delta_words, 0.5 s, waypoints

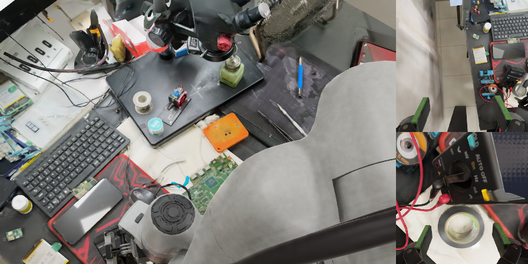R -97 940 150, -17 98 -4, -23 0 97, 91. L -318 571 -25, -36 88 31, 70 3 72, 91. Camera 958, 0 89 45, 100 0 0

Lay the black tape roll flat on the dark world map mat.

R left 2 down 5 near 1 tipaway 0 close 53
